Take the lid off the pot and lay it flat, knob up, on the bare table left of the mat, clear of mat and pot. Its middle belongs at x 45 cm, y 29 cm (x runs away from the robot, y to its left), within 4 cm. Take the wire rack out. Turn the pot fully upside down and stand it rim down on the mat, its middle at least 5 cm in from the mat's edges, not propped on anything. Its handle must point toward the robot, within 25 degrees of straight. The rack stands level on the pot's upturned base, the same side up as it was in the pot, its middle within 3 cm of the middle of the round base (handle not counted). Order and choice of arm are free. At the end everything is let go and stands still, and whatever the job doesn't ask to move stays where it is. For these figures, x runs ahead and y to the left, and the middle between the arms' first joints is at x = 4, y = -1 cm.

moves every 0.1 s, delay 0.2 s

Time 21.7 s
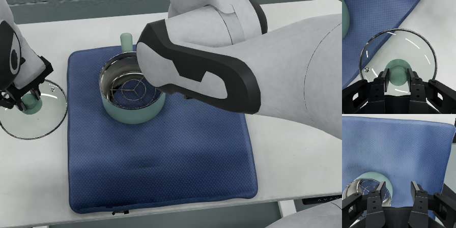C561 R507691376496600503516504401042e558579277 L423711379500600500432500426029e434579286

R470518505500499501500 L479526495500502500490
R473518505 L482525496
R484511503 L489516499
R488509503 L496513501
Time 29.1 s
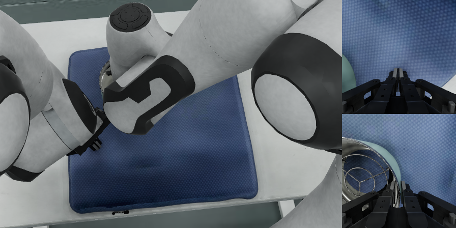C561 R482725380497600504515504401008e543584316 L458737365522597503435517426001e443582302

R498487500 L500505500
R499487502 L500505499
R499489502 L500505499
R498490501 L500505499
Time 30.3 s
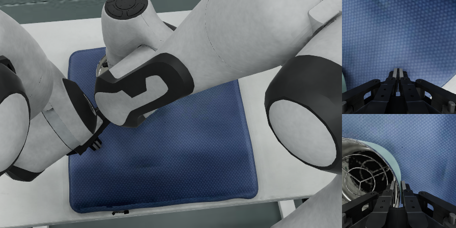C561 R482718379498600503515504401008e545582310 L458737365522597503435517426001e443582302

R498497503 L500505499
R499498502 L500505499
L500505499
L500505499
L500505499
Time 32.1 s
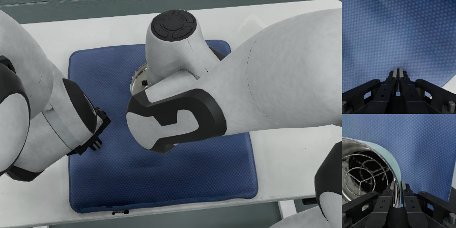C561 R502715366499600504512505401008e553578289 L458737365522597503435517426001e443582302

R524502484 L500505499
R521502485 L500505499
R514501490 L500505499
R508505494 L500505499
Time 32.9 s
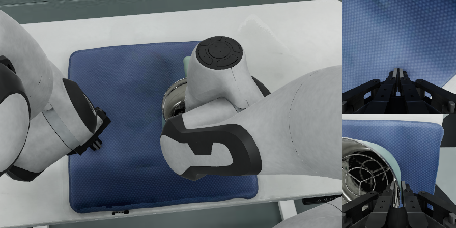C561 R518718356499600505511505401008e559579276 L458737365522597503435517426001e443582302

R503506498 L500505499
R502506499 L500505499
R503507499 L500505499
R503506499 L500505499
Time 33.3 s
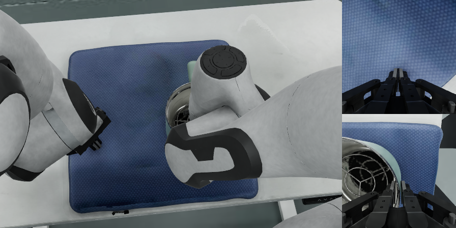C561 R520721355499600505510505401008e558579277 L458737365522597503435517426001e443582302

R501503500 L500505499
L500505499
R498499501 L500505499
Re504499504 L500505499
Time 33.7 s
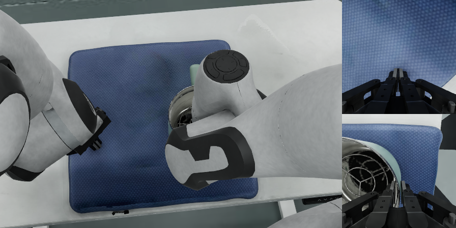C561 R521723354499600505510505401008e556579278 L458737365522597503435517426001e443582302

Re505499505 L500505499
Re506499506 L500505499
Re506499506 L500505499
Re506499506 L500505499
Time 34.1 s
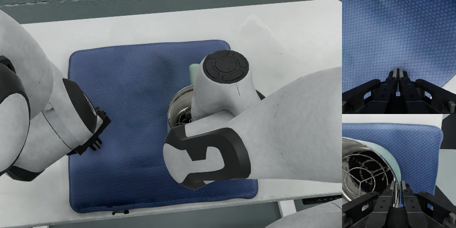C561 R520723354499600505510505401008e555579277 L458737365522597503435517426001e443582302

Re506499506 L500505499
Re506499506 L500505499
Re506499506 L500505499
Re506499506 L500505499
Re506499506 L500505499
R500500500500500500540 L500505499
R500500500500500500540 L500505499
R500500500500500500540 L500505499
R502502498499500500540 L500505499
R501486503499500500538 L500505499
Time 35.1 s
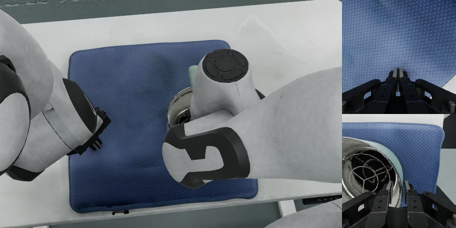C561 R520722355499600506510506401023e556579276 L458737365522597503435517426001e443582302

R500470510500500500530 L500505499
R498467521499503500521 L500505499
R499479527497507499513 L500505499
R500495520497505499500 L500505499
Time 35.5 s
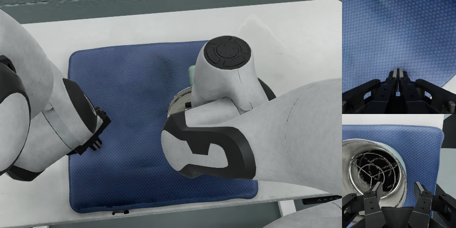C561 R520715358498600506510506401057e557580272 L458737365522597503435517426001e443582302

R499503522497506499500 L500505499
R498508524497509499500 L500505499
R498508523497507499500 L500505499
R499518515 L499505499
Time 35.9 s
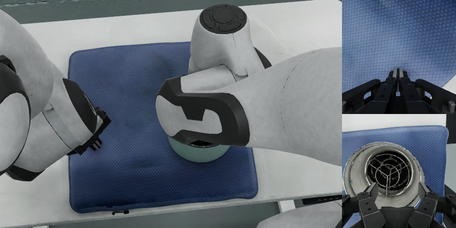C561 R519712367500600502499502400065e554579278 L458737365522597503435517426001e443582302

R500522502 L499505499
R500526502 L500505499
R500515504 L500505499
R500510504 L500505499
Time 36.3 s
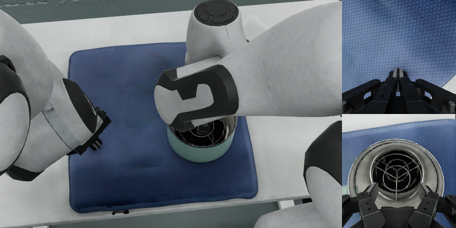C561 R518719372500600500495500400065e552578291 L458737365522597503435517426001e443582302

R500510500 L499505499
R500514500 L499505499
R501513501 L500505499
R500508501 L500505499
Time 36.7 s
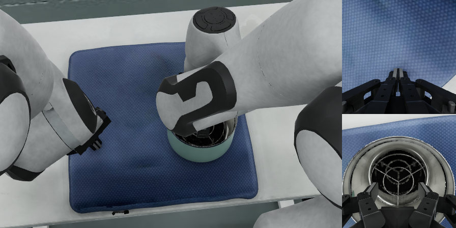C561 R518724372500600500495500400065e551579298 L458737365522597503435517426001e443582302

R500507500 L499505499
R500508500 L499505499
R500509501 L499505499
R500507501 L500505499
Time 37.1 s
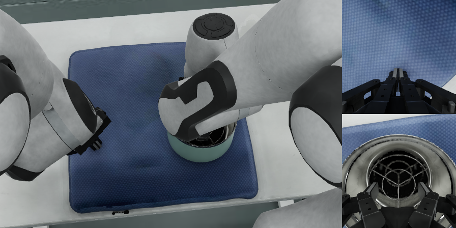C561 R518727373500600500495500400065e551579303 L458737365522597503435517426001e443582302

R500504501 L500505499
L499505499
L499505499
L499505499
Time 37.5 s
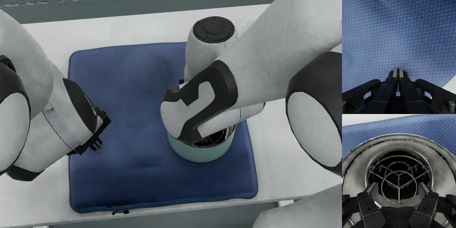C561 R519730373500600500495500400065e551580306 L458737365522597503435517426001e443582302

L499505499
L499505499
L499505499
L499505499
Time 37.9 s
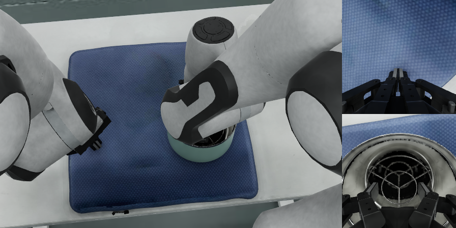C561 R519730373500600500495500400065e551580306 L458737365522597503435517426001e443582302

L499505499
L499505499
L499505499
L499505499
L499505499
R500500500500500500460 L499505499499500501540
R500499500500500500460 L499505499499500501540
R500499500500500500460 L499505498499500501540
R500500499500500500460 L498506497499500501540
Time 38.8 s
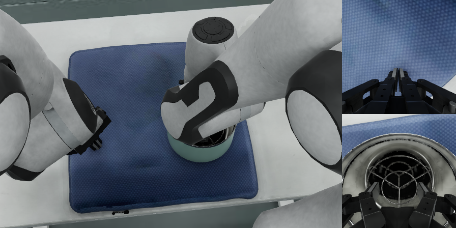C561 R519730373500600500495500400059e551580306 L458737365522597503435517426008e443583303

R500500499500500500460 L498503498499500500531
R500500499500500500460 L501500501500501500523
R500476499 L508479511498506500514
R500453499 L512462518495510501505
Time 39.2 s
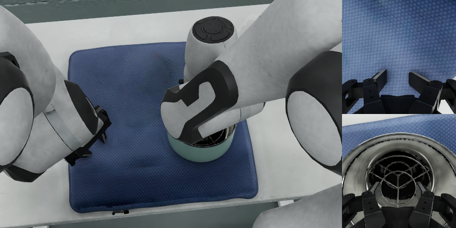C561 R518730373500600500495500400056e551580303 L458738365521598502434516426043e443583303

R500435498 L515448526493512501500
R499438497 L514450526494512501500
R515464501 L515466521494510501500
R528482505 L516473518495509501500
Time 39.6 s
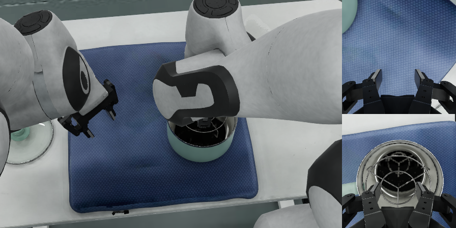C561 R519711373501600501495501400056e552578285 L463723373520598493424511436053e440580296

R535493505 L517476517495509501500
R534494506 L521479518496509501500
R533494505 L523483519496509501500
R535499505 L524486518495509501500
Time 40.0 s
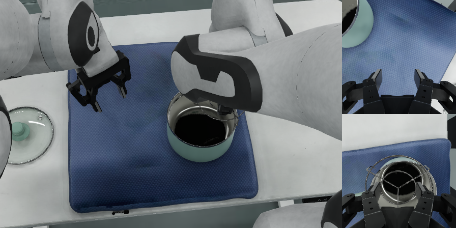C561 R530703375500600500495500400056e554579277 L470711380517597483415506447052e441581297

R524500503 L516491513496506501500
R522499504 L518493513497506501500
R527498505 L522496513497508501500
R538498507 L531496517496509501500
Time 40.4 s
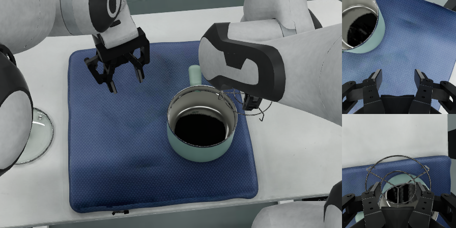C561 R542702377500600500495500400056e555579276 L478706387514596476410503457052e444583304

R526499505 L521497513497505501500
R521500505 L518498511497505501500
R526499506 L522497512497507500500
R538499507 L532498517496509501500
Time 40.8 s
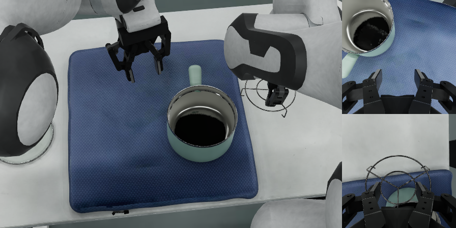C561 R554702379500600500495500400056e556579277 L488705392510595471406500466052e448587313

R526499505 L522500513497506501500
R521499505 L518499512497505501500
R526498506 L521496513497507500500
R537499507 L530497515496508501500
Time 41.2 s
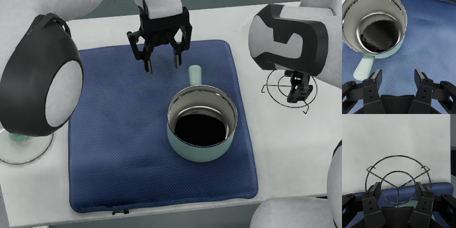C561 R566702381500600500495500400056e557579280 L498706398507594465403498476052e452593321

R526500506 L523500512497505501500
R517499505 L515499510498504501500
R515498504 L512496509498505500500
R519499503 L515497508498505501500
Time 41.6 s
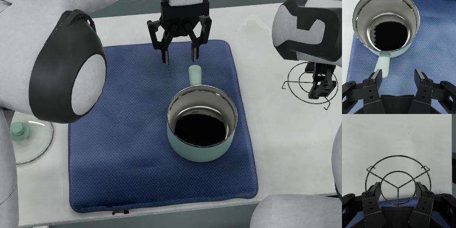C561 R577702383500600500495500400056e558578284 L507706403503592461401497485052e457600328

R515500503 L513500507499503501500
R510499503 L509499506499502500500
R509498503 L507497505499502500500
R509499502 L506497504
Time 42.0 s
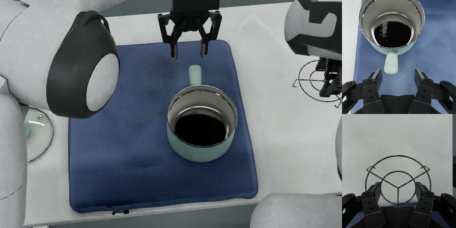C561 R583702384500600500495500400056e559578286 L512706405500591459400496491052e460605333

R507499502 L507499503499502501500
R507499502 L506499503
R508499502 L507498504499502500500
R506499502 L504498503
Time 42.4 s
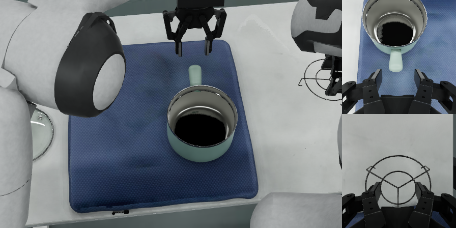C561 R586702385500600500495500400056e560578287 L515705407499591458400496493052e461608335

R502499502 L501498501
hold
hold
hold
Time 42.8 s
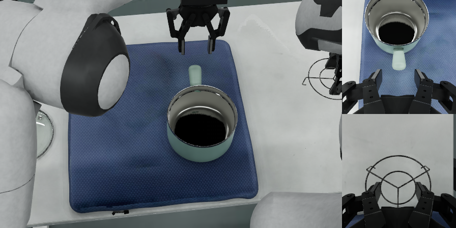C561 R588702385500600500495500400056e560578288 L516705408498590457400496495052e462610336

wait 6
L500509495
L499517491
L499520489501499500500
L499510494
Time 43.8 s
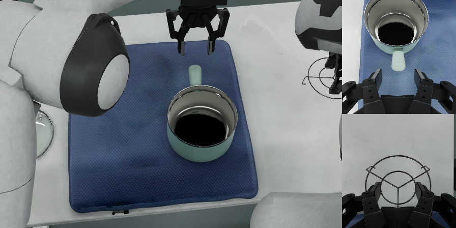C561 R588702386500600500495500400056e560578288 L516707407498590457400495495052e462610336

L500505496
L500507496
L500511495
L501510497
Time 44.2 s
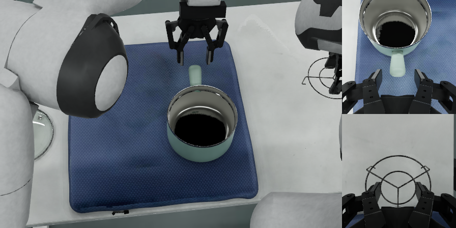C561 R588702386500600500495500400056e560578288 L515711404498590457400495494052e462609335

L502506498
L501507497
L501508497
L501507498
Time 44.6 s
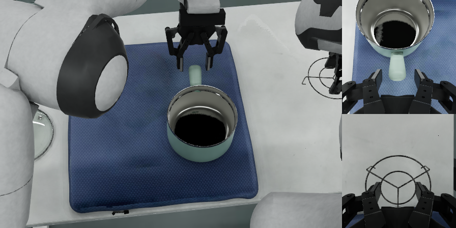C561 R588702386500600500495500400056e560578288 L515715402498590457400495494052e462609335

L501503499
hold
hold
hold
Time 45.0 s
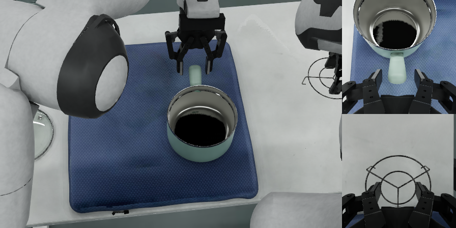C561 R588702386500600500495500400056e560578288 L515717402498590457400495494052e462609335

L501500500500500500460
L501500500500500500460
L501500500500500500460
L500500500500500500460
L500500500500500500469
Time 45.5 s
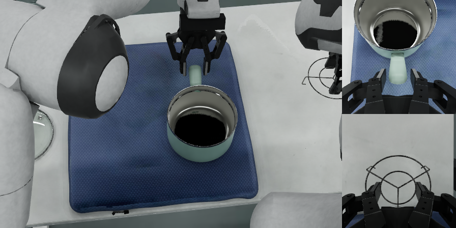C561 R588702386500600500495500400056e560578288 L516717402498591458400495494036e462609335

L500499500500500500472
L500499500500500500472
L500499500500500500472
L501480489
L502460478
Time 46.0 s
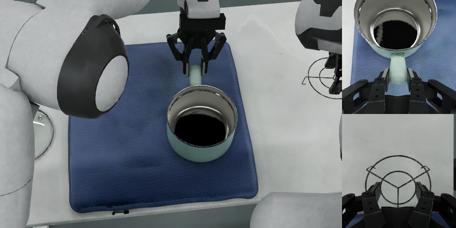C561 R588702386500600500495500400056e560578288 L516717402498591458400495494028e462607334

L502447465
L502451463
L501463462
L502465460
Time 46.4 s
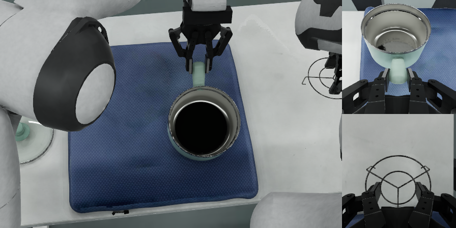C561 R588702386500600500495500400056e560578288 L517701392498591458400495494028e459598325

L502461459
L502459460
L501475482508499500490
L500492501515499500490
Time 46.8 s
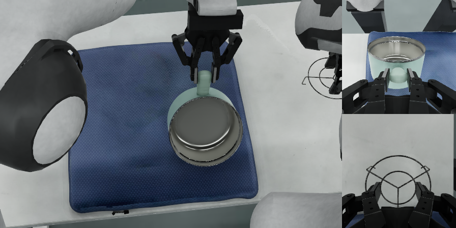C561 R588702386500600500495500400056e560578288 L518685376498591458400495494028e455588311

L499504512519499501490
L498504512518499501490
L499501513519499501490
L499501512520499501490
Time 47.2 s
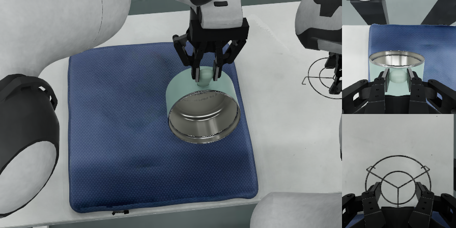C561 R588702386500600500495500400056e560578288 L518682376498597477400496492028e451583300

L499508509520500501490
L499512508519500501490
L499511500513500501490
L499506494507500500490
